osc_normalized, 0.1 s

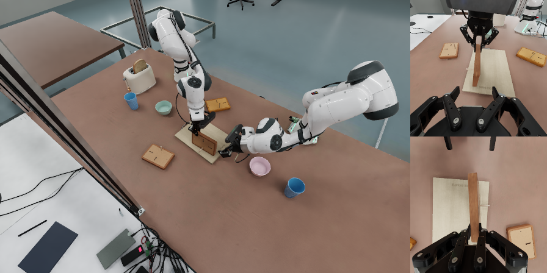R 466 10 129, 7 6 -100, 100 1 7, 23. L 462 193 138, 0 -71 -70, -100 -2 2, 87. Camera 1017 493 1056, -48 -37 -80, -60 80 -1

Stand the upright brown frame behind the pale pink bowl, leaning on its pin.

[0.005, 0.003, 0.001, 0.002, 0.007, 0.000, 1.00, -0.001, -0.036, -0.040, 0.000, 0.000, 0.000, -0.95]
